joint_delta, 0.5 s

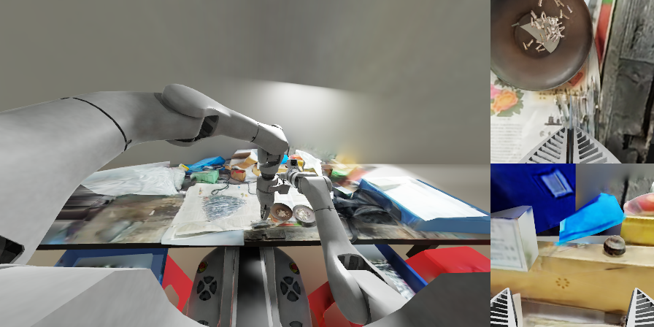R joints -68 0 -1 -101 0 -53 0, 506 -212 95, 90 3 -44, 3 -100 -1, 119. L joints -17 -5 117 -71 -84 66 -24, 217 -66 28, 2 0 -100, -98 -19 -2, 3. Base. Camera -244 27 554, 89 0 -46, 0 -100 1

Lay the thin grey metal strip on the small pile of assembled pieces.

L490492518502478484500497 B500500500
